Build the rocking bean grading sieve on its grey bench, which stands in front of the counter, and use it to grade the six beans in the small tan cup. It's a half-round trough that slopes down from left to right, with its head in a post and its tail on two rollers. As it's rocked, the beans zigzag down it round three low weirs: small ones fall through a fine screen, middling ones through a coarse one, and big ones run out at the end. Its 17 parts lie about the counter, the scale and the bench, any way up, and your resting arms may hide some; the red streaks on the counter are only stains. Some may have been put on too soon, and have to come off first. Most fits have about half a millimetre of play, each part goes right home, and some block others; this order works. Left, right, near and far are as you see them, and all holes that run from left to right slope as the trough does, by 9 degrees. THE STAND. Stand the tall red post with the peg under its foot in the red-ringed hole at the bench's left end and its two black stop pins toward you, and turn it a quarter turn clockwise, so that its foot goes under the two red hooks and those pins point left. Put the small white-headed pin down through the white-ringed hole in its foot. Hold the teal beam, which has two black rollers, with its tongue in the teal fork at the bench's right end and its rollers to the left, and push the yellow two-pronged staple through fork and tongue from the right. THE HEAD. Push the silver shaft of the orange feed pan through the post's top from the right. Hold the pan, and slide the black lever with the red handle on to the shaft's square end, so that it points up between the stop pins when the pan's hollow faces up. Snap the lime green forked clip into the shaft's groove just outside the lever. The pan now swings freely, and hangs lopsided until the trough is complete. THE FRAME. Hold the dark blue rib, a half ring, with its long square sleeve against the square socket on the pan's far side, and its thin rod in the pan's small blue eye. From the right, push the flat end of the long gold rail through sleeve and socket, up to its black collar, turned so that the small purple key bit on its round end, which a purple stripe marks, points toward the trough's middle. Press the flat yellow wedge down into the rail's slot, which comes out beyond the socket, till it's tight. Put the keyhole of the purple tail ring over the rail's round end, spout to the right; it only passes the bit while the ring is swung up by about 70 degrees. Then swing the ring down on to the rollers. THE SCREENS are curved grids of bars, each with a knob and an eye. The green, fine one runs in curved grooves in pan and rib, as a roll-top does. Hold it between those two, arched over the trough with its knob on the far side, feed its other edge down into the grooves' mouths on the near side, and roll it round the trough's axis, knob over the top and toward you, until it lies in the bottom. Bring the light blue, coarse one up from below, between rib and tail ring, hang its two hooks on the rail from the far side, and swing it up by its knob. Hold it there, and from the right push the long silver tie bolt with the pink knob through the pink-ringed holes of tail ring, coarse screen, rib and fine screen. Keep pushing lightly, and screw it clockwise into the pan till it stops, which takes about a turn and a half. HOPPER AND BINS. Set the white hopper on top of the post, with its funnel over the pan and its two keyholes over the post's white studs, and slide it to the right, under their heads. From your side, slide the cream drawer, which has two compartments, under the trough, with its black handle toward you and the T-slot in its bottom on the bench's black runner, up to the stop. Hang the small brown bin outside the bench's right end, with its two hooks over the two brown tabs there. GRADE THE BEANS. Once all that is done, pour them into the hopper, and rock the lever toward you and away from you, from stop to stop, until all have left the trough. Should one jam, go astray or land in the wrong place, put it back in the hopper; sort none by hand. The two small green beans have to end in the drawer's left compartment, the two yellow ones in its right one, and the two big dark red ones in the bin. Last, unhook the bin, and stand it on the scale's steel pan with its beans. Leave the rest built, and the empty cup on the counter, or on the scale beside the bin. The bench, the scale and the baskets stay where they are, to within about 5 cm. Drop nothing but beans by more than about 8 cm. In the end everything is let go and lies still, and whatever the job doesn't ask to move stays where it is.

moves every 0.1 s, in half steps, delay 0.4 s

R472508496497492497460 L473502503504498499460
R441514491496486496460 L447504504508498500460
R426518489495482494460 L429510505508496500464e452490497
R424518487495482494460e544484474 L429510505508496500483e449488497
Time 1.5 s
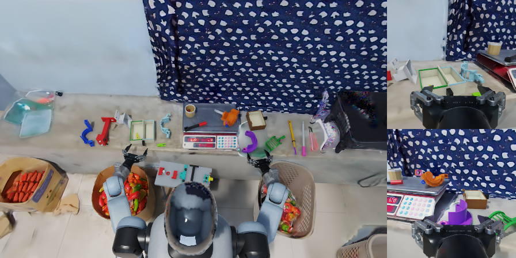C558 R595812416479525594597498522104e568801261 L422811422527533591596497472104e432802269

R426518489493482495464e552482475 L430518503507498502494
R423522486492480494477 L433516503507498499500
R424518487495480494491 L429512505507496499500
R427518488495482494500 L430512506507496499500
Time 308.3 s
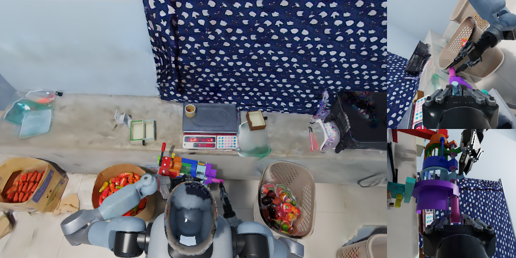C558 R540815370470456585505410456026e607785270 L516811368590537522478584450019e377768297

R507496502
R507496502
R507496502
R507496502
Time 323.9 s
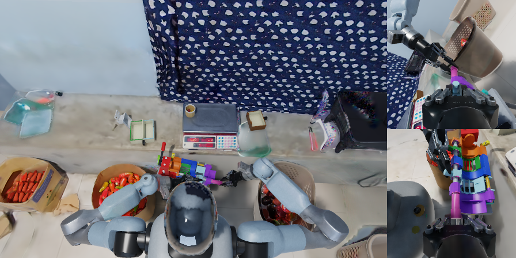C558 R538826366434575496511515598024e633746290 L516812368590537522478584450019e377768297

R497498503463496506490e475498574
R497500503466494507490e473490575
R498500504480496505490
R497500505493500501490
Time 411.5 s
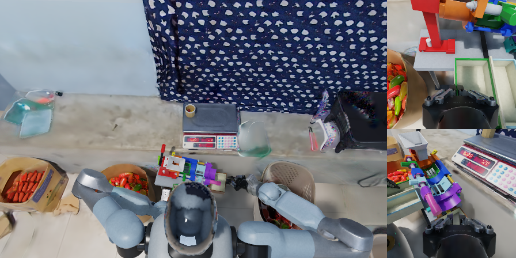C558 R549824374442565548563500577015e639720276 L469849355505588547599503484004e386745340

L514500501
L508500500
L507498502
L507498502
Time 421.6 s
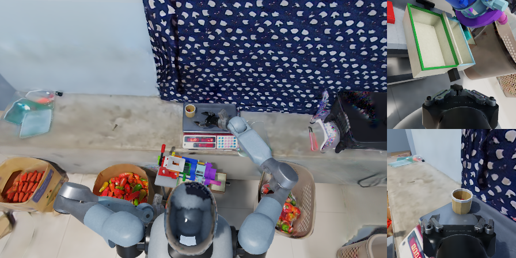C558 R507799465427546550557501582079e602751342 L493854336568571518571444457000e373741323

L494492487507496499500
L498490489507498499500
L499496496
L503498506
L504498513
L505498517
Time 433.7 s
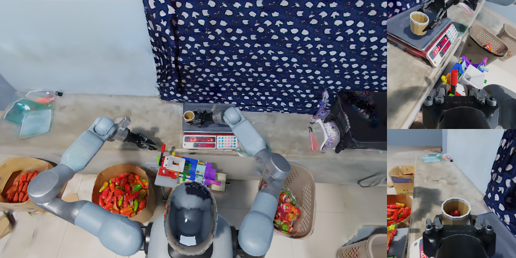C558 R492793458417548528528493596062e594744350 L451784404566575501535471411040e368709320

R486494451503486497490
R486494440504482496490
R480490427506478497490e516506485
R486492454504486499490e509508489
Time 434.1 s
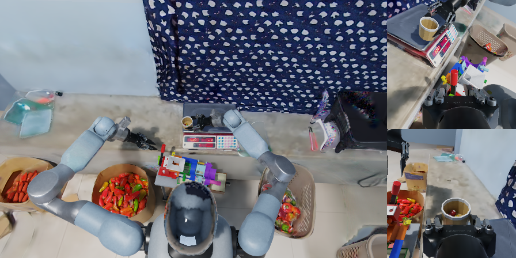C558 R489792446415549520517489598062e598744348 L451784404566575501535471411040e368709320

R487490453504486499490
R486490440506482497490
R481490425507478496490
R487492453504486496490
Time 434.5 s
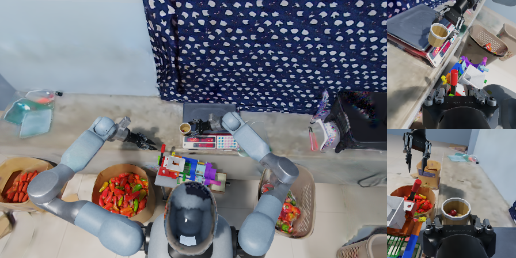C558 R486791435415551511505486599062e601744346 L451784404566575501535471411040e368709320

R487490455509488495490
R489492451513486494490
R486490445512484495490e512504489
R490492458510488496490e506506492
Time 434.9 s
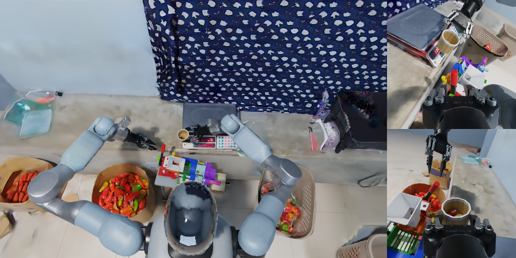C558 R483790423415553503492482598062e604743344 L451784404566575501535471411040e368709320

R489490467513492496490
R492492473516492494490
R493492474514492495490
R494492481512494495490
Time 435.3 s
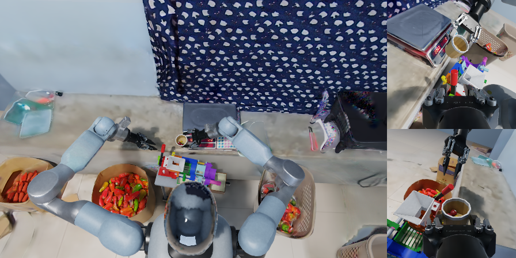C558 R481789413418557499481475595062e606742342 L451784404566575501535471411040e368709320

R497496484510496496490
R495492486522496494490
R496494487532496490490
R494490487535496488490
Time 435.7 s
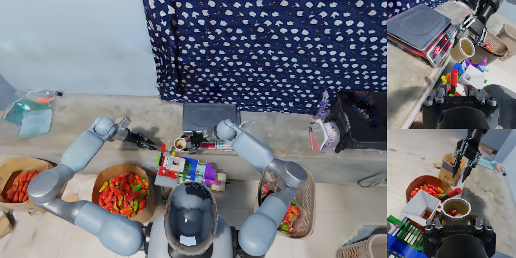C558 R480788410420560501476467591062e608741341 L451784404566575501535471411040e368709320

R496490490535498488490
R496488493536498489490
R495490491536498489490e512504486
R495494488522498494490e506508492
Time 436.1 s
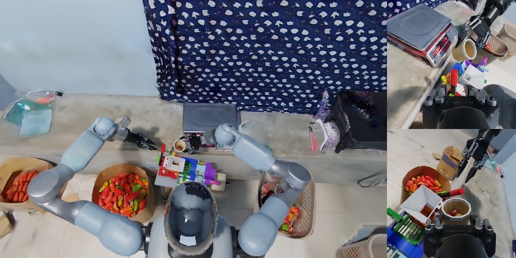C558 R480787409424564510472453584062e611740339 L451784404566575501535471411040e368709320

R494496487
hold
hold
hold
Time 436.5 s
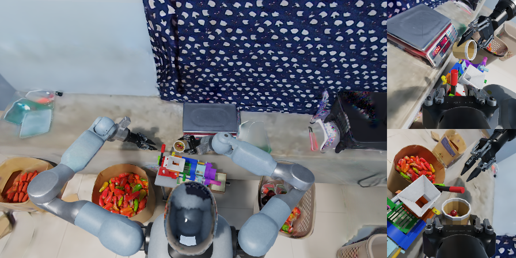C558 R480785409430566526466436569062e613738337 L451784404566575501535471411040e368709320

R497498494514502498490
R495498486527502494490
R492504473532498490490
R493506477533498489490
R493506480533498489490
R494508478532498488490
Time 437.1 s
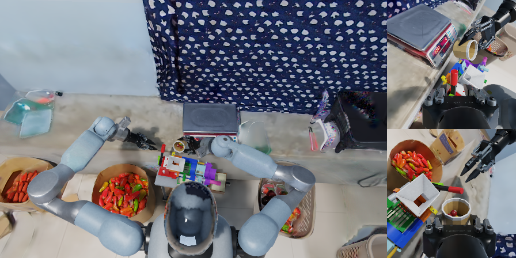C558 R480784410431564533466431564062e614739336 L451784404566575501535471411040e368709320

R494508478532498488490
R493508480533498489490e495524497
R490508480528498489490e492532497
R491514478519498491490
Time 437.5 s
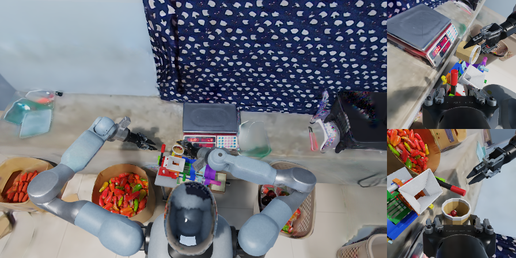C558 R480783408436559549460420544062e615739335 L451784404566575501535471411040e368709320

R494508484519498494490
R496508487516500494490
R494508487513500494490e492534491
R493506490513500496490e494544484
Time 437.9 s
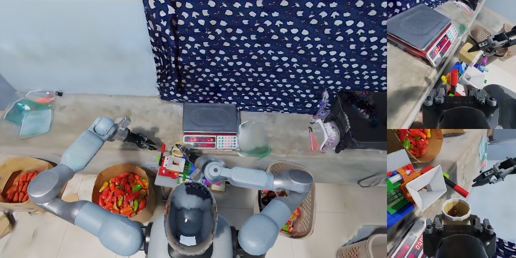C558 R479783406440551562453415525062e614743334 L451784404566575501535471411040e368709320

R495508488511500498490
R496504490512500495490
R496504490512498495490e494534484
R496500493512498495490e494546476
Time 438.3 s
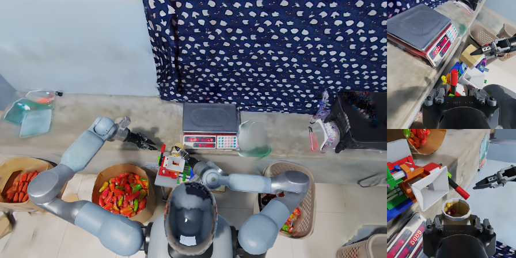C558 R479783404443545568449415513062e613746334 L451784404566575501535471411040e368709320

R499504493510502496490
R496500493511500498490
R495504488513498496490e494534481
R496502490516500494490e492544473
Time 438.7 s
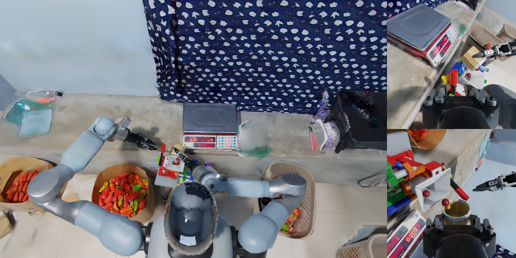C558 R478783403444540572446416505062e612752332 L451784404566575501535471411040e368709320

R496506490514502495490
R495502491514500495490
R498508491515500492490e493536474
R498506491516500494490e492546464
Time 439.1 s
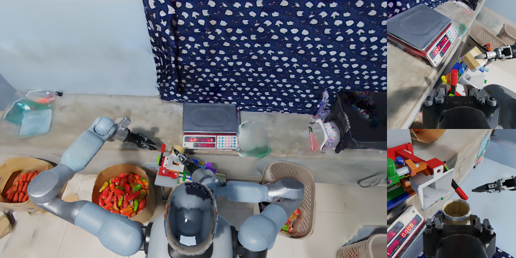C558 R478782402445534576443418496062e611758328 L451784404566575501535471411040e368709320

R498508491514502495490
R499504493516500494490
R497508494507500496490e496524477
R500510497e496522477
